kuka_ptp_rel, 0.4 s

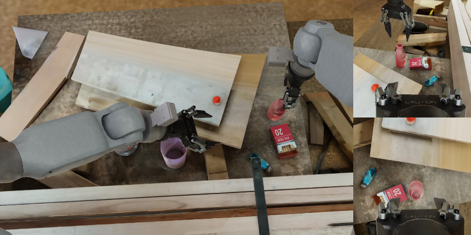R joints 45 63 -123 62 61 -17 -49, 577 -310 157, 1 0 -100, 98 -20 1, 72. L joints 154 58 -92 -92 -73 8 14, 477 -96 196, 14 -75 -64, -98 -18 0, 76. Camera 111 25 1297, 35 -2 -94, -6 -100 0

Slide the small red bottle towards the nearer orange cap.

R: PTP_REL {A1 -9.28, A2 1.49, A3 2.75, A4 -6.64, A5 -1.11, A6 1.57, A7 2.34}
R: GRIP(71.8)
L: GRIP(74.8)
